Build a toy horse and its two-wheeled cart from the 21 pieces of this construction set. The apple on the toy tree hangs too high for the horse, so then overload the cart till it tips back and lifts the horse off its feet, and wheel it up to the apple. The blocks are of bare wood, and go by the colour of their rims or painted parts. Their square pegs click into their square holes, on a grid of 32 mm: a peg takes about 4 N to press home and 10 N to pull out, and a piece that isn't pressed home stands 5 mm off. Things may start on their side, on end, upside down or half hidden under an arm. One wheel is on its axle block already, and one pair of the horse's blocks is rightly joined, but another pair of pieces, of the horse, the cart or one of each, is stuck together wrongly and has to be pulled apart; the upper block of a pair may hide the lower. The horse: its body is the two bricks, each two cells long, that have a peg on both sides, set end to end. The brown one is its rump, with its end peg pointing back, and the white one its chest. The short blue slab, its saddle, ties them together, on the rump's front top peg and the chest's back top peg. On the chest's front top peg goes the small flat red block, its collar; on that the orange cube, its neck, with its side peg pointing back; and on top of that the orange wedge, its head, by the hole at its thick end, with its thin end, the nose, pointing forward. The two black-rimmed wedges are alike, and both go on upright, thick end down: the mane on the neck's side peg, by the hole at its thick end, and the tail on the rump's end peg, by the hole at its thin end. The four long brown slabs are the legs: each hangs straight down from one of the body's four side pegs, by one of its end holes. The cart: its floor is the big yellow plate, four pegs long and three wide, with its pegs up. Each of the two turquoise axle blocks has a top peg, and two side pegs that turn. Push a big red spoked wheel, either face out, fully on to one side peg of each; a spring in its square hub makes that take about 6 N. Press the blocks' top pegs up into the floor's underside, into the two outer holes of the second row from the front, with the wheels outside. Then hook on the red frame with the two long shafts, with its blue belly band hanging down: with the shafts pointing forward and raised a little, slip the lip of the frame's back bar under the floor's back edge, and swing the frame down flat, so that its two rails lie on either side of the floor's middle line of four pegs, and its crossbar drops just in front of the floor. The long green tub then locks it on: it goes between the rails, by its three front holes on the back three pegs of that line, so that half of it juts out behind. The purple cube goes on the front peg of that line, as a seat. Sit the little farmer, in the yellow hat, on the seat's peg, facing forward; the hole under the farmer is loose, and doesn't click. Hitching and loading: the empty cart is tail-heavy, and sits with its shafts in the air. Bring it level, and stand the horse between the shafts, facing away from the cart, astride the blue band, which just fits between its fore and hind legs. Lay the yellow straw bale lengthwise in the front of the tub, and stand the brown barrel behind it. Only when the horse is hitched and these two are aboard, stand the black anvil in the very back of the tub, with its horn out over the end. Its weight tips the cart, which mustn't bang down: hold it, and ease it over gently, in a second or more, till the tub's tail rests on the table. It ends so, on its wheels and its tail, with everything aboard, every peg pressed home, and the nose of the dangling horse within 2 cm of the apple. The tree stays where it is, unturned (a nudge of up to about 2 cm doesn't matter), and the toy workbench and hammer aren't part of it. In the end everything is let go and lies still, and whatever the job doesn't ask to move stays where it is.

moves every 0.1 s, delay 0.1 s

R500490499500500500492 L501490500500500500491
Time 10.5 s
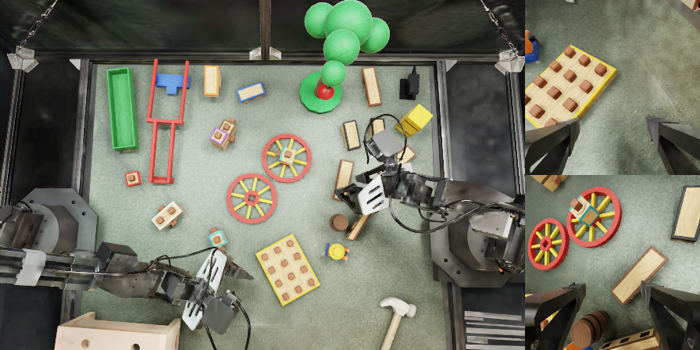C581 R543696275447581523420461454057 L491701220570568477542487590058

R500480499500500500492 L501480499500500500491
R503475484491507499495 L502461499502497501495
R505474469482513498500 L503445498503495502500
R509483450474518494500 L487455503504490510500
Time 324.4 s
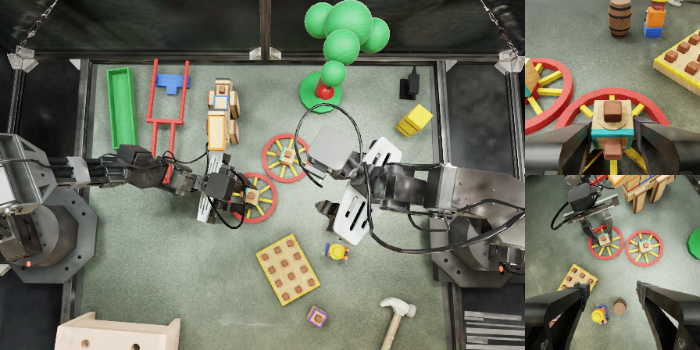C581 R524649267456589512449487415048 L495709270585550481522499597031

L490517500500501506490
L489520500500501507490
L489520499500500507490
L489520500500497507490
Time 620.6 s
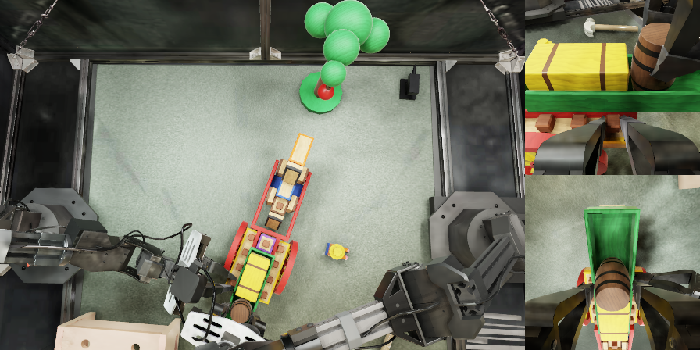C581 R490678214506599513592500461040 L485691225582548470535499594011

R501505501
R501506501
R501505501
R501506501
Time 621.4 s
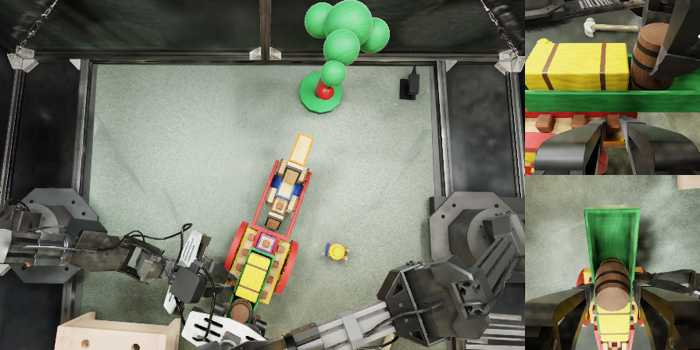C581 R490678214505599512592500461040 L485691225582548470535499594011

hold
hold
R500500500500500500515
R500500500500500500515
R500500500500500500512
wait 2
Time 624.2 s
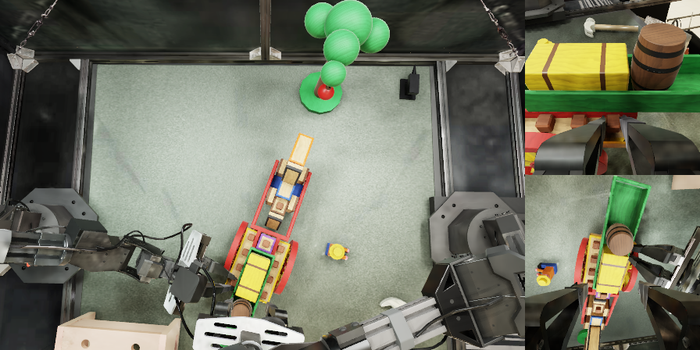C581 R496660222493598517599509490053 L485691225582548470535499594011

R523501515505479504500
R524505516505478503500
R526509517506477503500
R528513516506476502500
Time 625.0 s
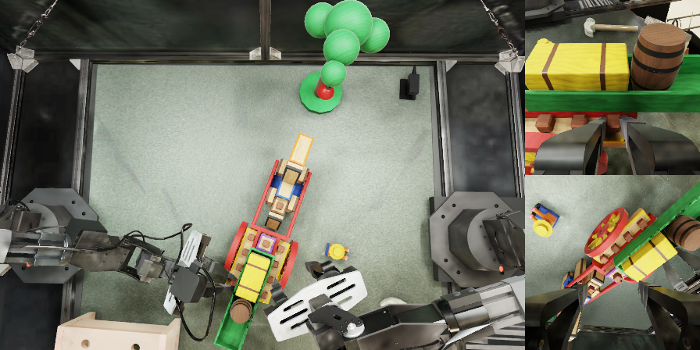C581 R516665235473594520587515548053 L485691225582548470535499594011

R534530514509470502500
R535532513510469502500
R536537511511467501500
R536540510511466502500
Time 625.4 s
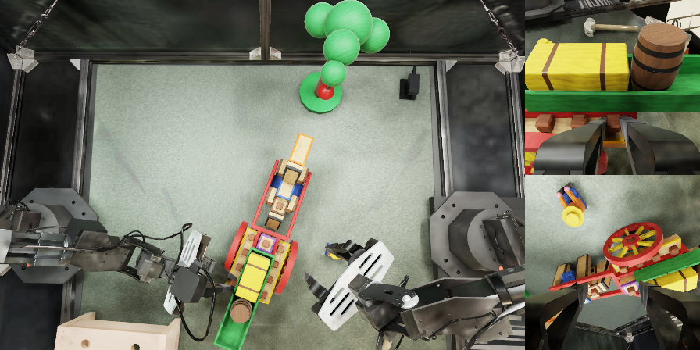C581 R528674239462591517561511578053 L485691225582548470535499594011

R532544507511466501500
R529547505511468501500
R518546503507479499500
R510543502504489498500
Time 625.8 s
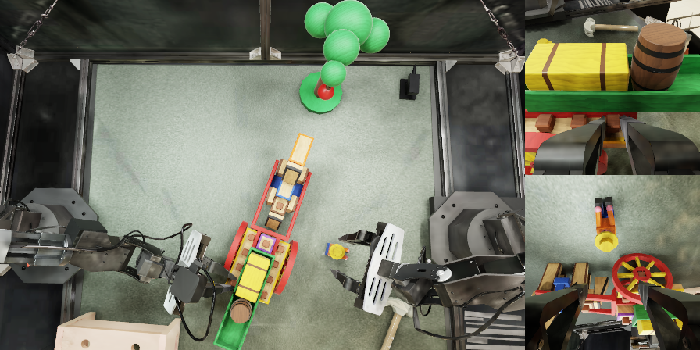C581 R537686241452587511529504596053 L485691225582548470535499594011

R505531502503496497500
R504521501503498496500
R504514501502498496500
R504512501502499496500
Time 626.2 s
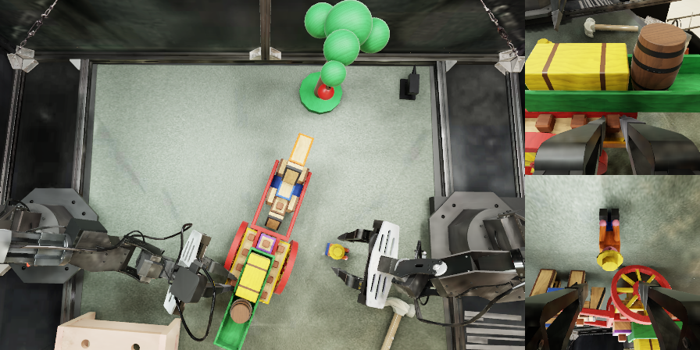C581 R537690241451586510526503597053 L485691225582548470535499594011

R504513502502499496500
R504512501502499496500
R504510501501499497500
R502505500
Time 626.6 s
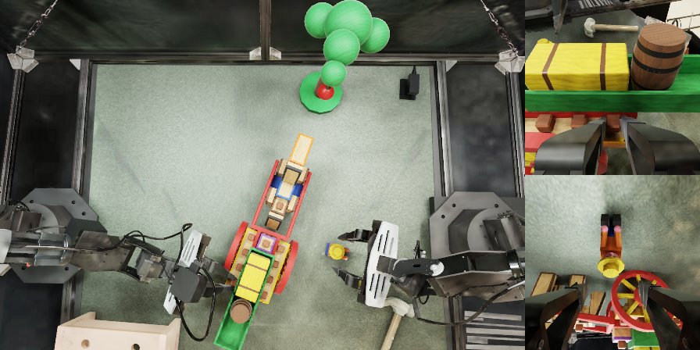C581 R538693241453588511525502597053 L485691225582548470535499594011

R501503500
hold
hold
hold
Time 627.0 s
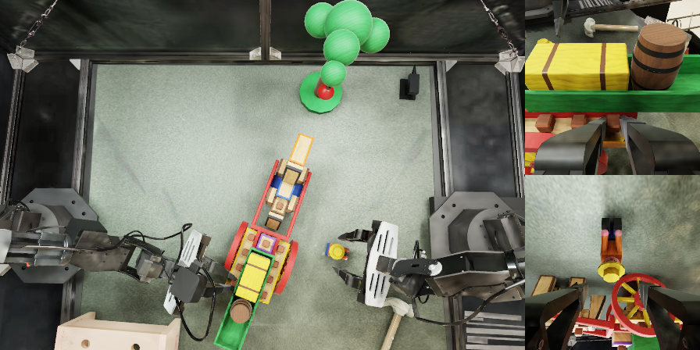C581 R538694241454588511525501597053 L485691225582548470535499594011

hold
R499505501
R499510502501501499500
R500513501
R500514500
R500514499
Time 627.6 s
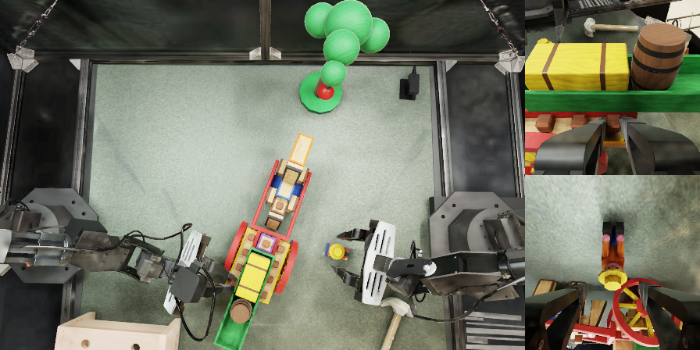C581 R538697242455588512526500597053 L485691225582548470535499594011

R501514499
R500514499
R500512499
R500509499
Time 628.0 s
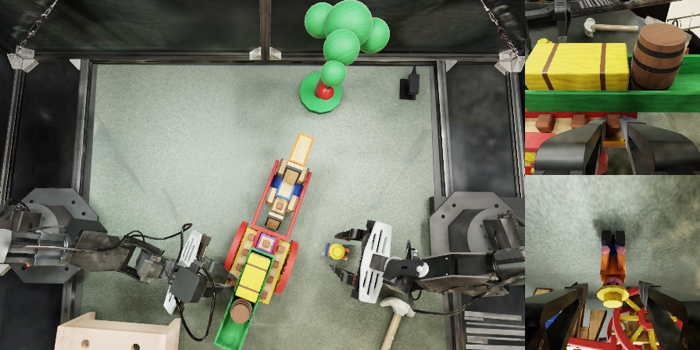C581 R537703242455588512526500597053 L485691225582548470535499594011

R500507499
R500507499
R501508499
R502507500
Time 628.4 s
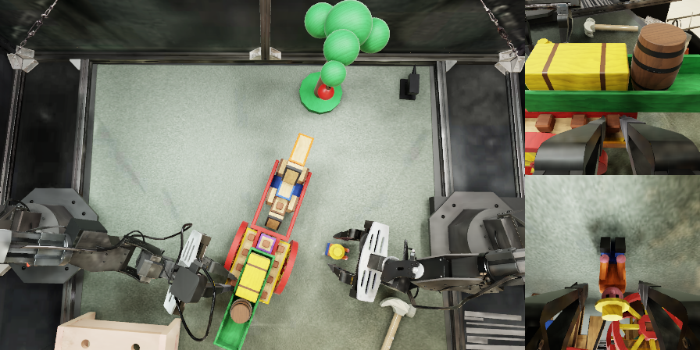C581 R537705242455588512526500597053 L485691225582548470535499594011

R501506500
R501505500
R501503499
hold
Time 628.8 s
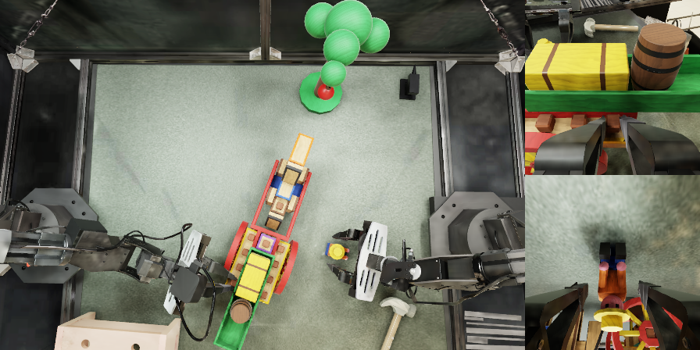C581 R537707241454588512525500597053 L485691225582548470535499594011

hold
hold
R501501500500500500460
R500500499500500501460
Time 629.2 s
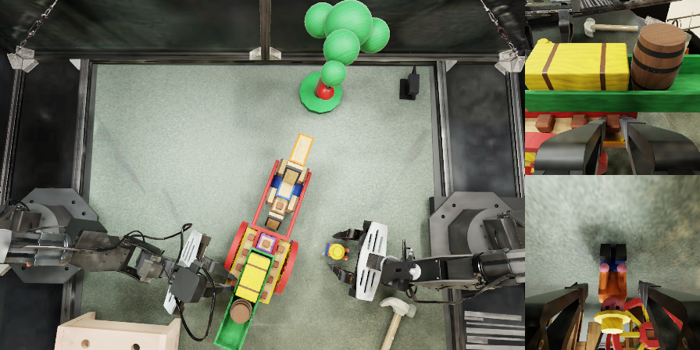C581 R537707242454588512525500597039 L485691225582548470535499594011

R500499499500500501461
R500500499500500500473
R500500499500500500473
R500499499500500500473
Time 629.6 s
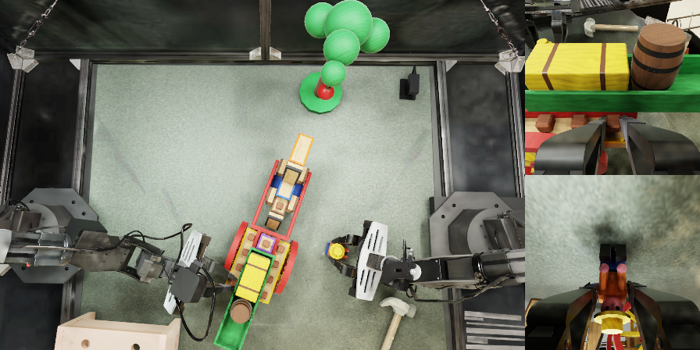C581 R537707242454588512526500597028 L485691225582548470535499594011

hold
hold
hold
hold
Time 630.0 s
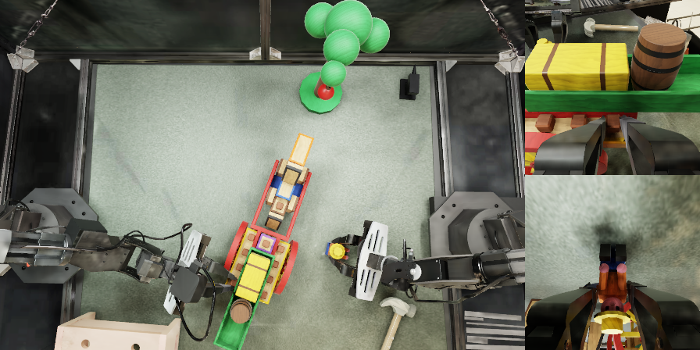C581 R538707242454588512526500597028 L485691225582548470535499594011

R500494499
R500489500
R498477502498504502490
R496468503496509503490
R494467508491522505490
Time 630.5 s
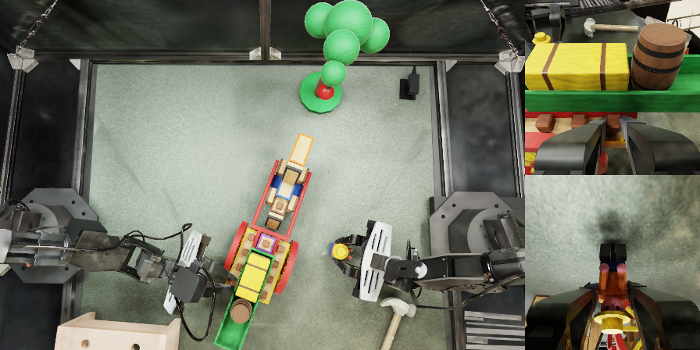C581 R539702242455588513528501596028 L485691225582548470535499594011

R494469512486534505490
R494475514483540505490
R494477515483541505490
R494480514482542505490
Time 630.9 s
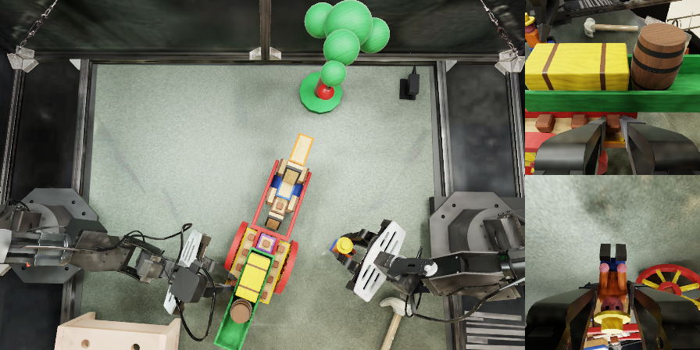C581 R539694245457589516565518574028 L485691225582548470535499594011

R494481513482541505490
R493481511482541505490
R494482510482542505490
R493483508482542505490
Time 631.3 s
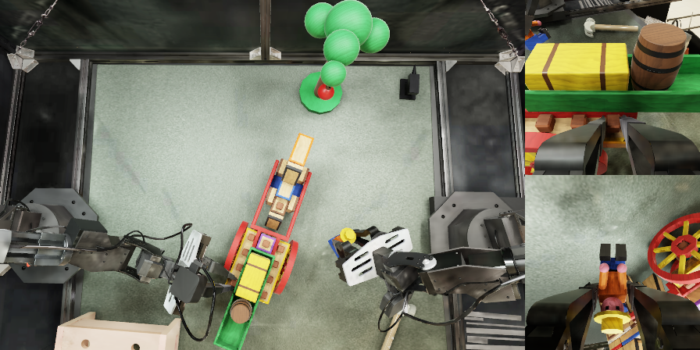C581 R539690248462591517590533527028 L485691225582548470535499594011

R493483507482541505490
R492483506482541504490
R492484505482541504490
R491484503482542504490
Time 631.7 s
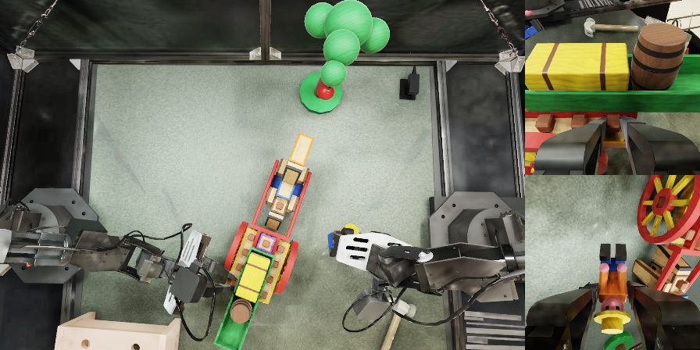C581 R539686249466593516591537480028 L485691225582548470535499594011

R491485502482542503490
R489484500483541503490
R489484500483541502490
R487483499483542502490
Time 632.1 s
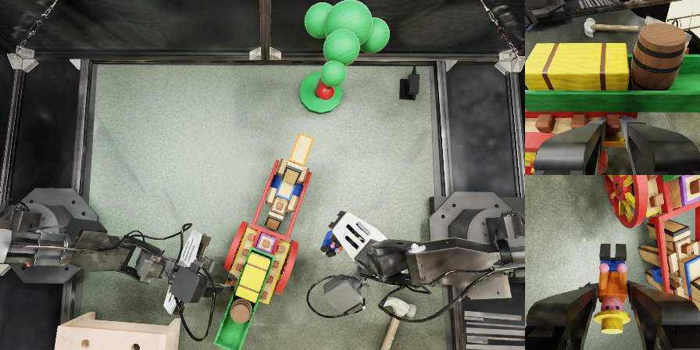C581 R537682248472595511562527427028 L485691225582548470535499594011

R487484499482542502490
R485484499483542501490
R484483498483542500490
R482482497483541500490
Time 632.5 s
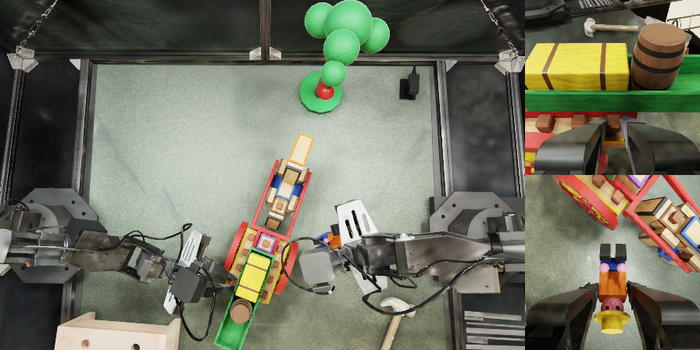C581 R534678246477597505517509402028 L485691225582548470535499594011

R481481497483541500490
R479481497483541499490
R478481498483541498490
R477481498483541497490
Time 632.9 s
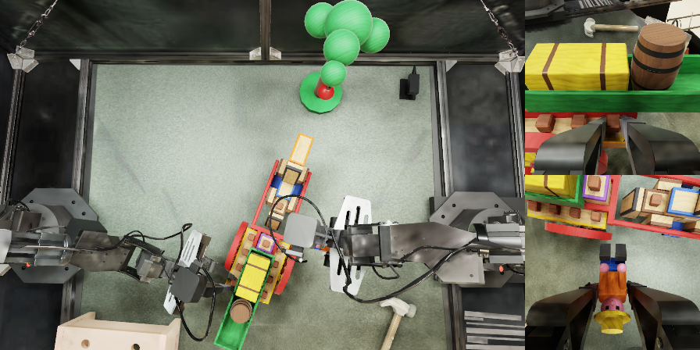C581 R529674244481598495467489406028 L485691225582548470535499594011

R475481498483541496490
R474481499484541495490
R473480500484540495490
R471480501483540494490
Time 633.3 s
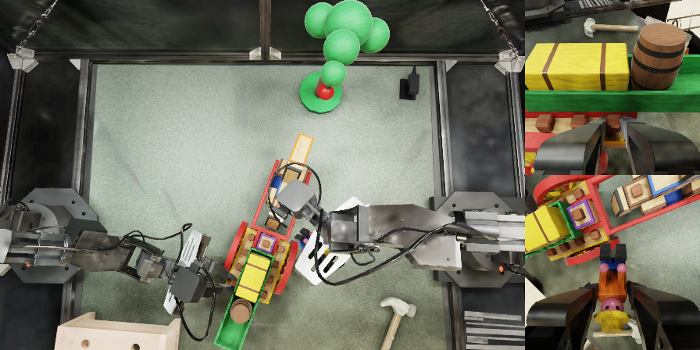C581 R522670242484598486429478433028 L485691225582548470535499594011

R470481501483540493490
R468482503483539492490
R467483504483539491490
R466485505482538490490
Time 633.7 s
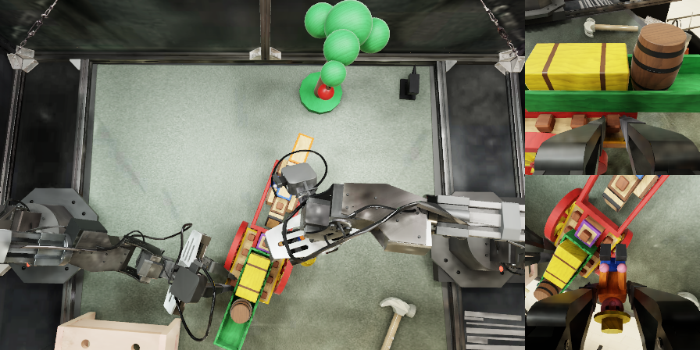C581 R512666241486595471403482487028 L485691225582548470535499594011

R465486507482538490490
R467495509485533490490
R470502509487527491490
R481511508492516496490
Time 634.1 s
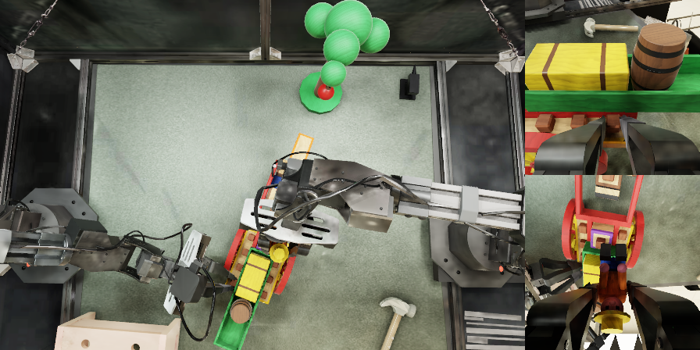C581 R502667243487590459404499529028 L485691225582548470535499594011

R489516507496508500490
R494510506499504502490
R497503506
R498497506
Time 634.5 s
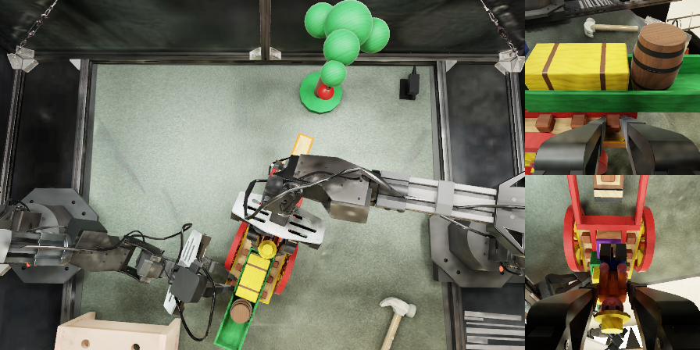C581 R500672243485589457406501535028 L485691225582548470535499594011

R498496506
R498495507
R498495506
R498495505
R498495503
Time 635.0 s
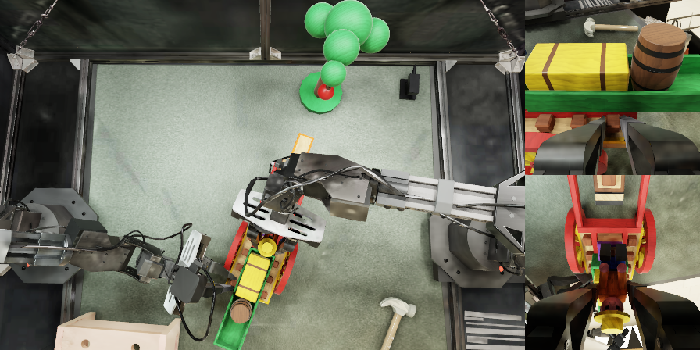C581 R500673244484589457407501536028 L485691225582548470535499594011

R499495501
R499496500
R499496500
R499496500
R500497500
R499497500
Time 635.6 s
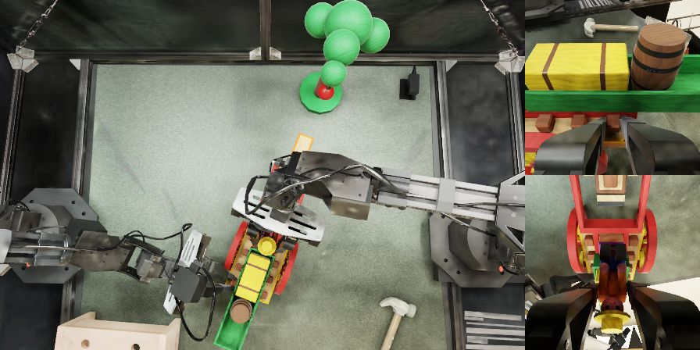C581 R500672244484589457407500536028 L485691225582548470535499594011

hold
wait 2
R499498501
R498498501501498500490
R499500501
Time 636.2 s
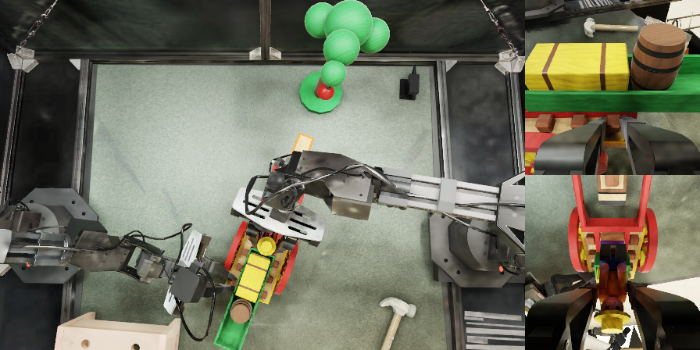C581 R499671245483589457407499536028 L485691225582548470535499594011

R500505500
R500508500
R500509500
R501509500
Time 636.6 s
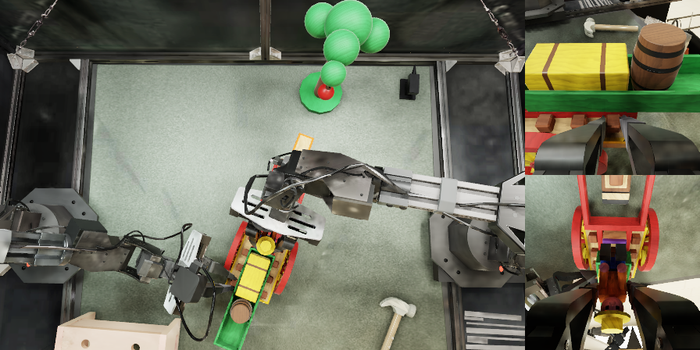C581 R499670245483589457406498535028 L485691225582548470535499594011

R501509499
R502509499
R502509499
R502508499
R502509499
R502508499
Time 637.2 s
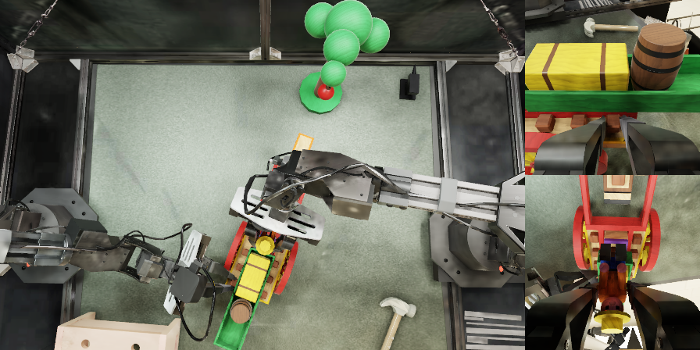C581 R499671245483589458406498535028 L485691225582548470535499594011

R502507499
R501505499
R501502500
hold
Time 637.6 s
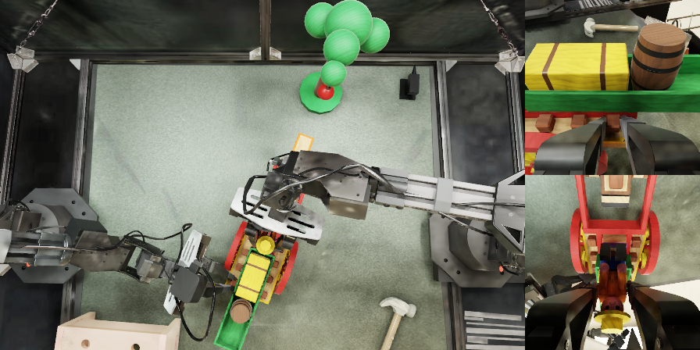C581 R499672245484589457406499535028 L485691225582548470535499594011

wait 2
R500497500500499500490
R501494499499497500490
R501494499
R498496500
R497498500
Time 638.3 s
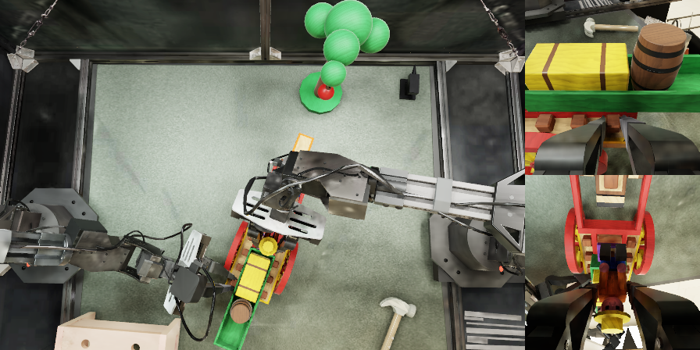C581 R500672244486589456405501532028 L485691225582548470535499594011

R496500501
R496501501
R497500501
R498499500
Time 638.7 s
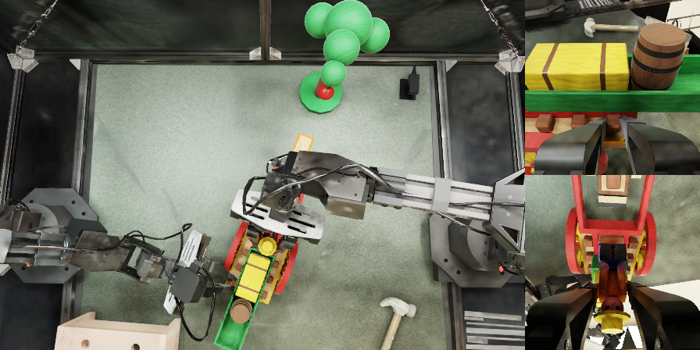C581 R500673244486589456405500532028 L485691225582548470535499594011

hold
R498499500
R499498500
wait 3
R499499501
hold
hold
R500502501
R499505501
R500508500
R501510500
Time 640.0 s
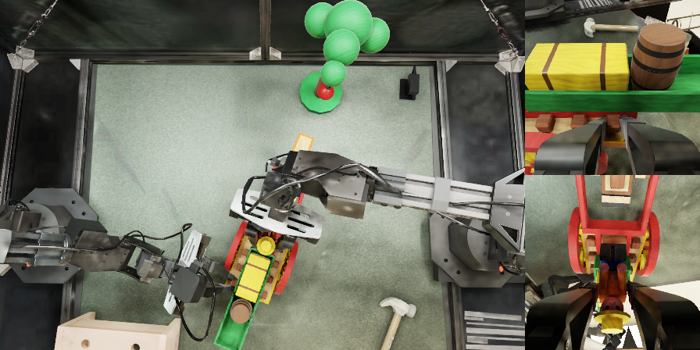C581 R499674245484589457405499532028 L485691225582548470535499594011

R502509499
R501508499
R501509500
R500500500
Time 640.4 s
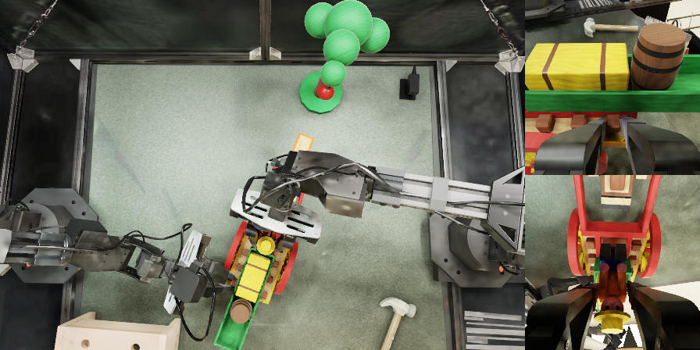C581 R499674244484588456405499532028 L485691225582548470535499594011

R500500500500500500490
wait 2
R499503500
R500506499
R500507499
R500509500
R500500500
hold
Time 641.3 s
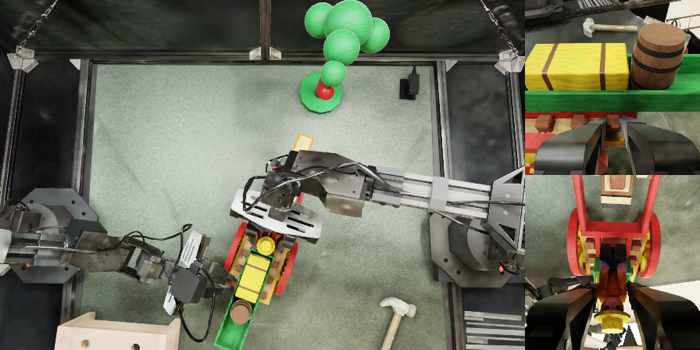C581 R499675244484588455405499532028 L485691225582548470535499594011

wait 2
R500497501
R500492500
R499489501
R499486500
R499488499
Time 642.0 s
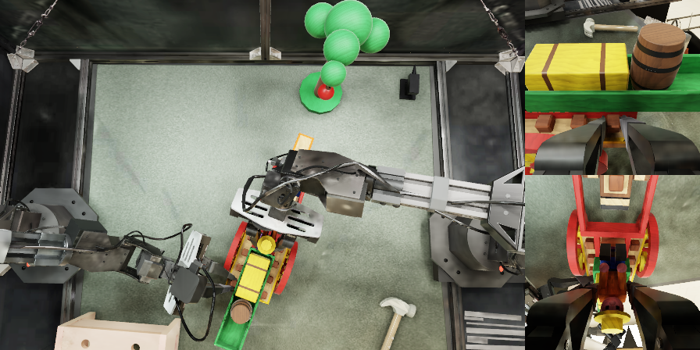C581 R499673245485589456405500532028 L485691225582548470535499594011

R498491499
R498492499
R498492499
R498493499
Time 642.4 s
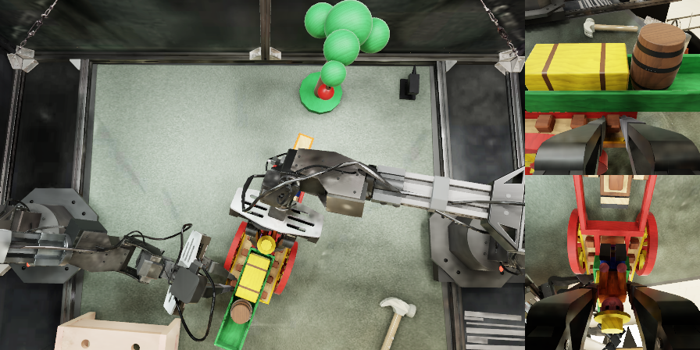C581 R499673245485589456405500532028 L485691225582548470535499594011

R499493499
R499493499
R499494499
R500496499
R500498499
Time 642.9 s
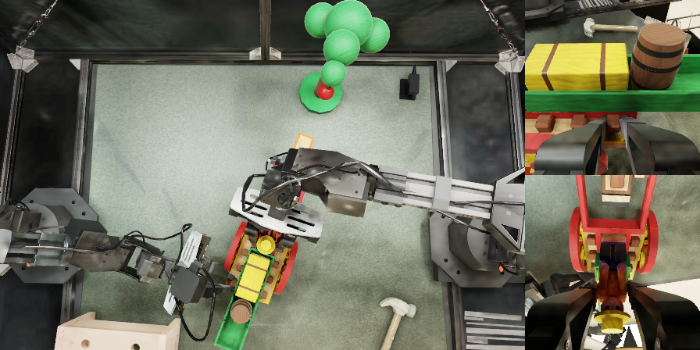C581 R499671245484588456405499532028 L485691225582548470535499594011

hold
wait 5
R501503499
R501505499
R501506499
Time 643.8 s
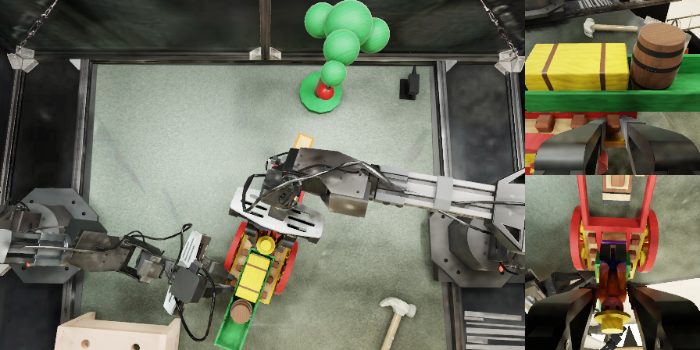C581 R499671245484588456405499533028 L485691225582548470535499594011

R501507499
R502506499
R502506499
R503506499
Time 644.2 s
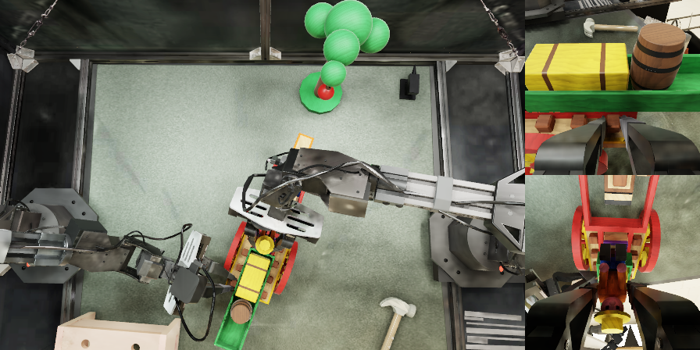C581 R499671245483588456406499533028 L485691225582548470535499594011

R503506499
R503505499
R502505499
R502504499
R501504499
R500503499
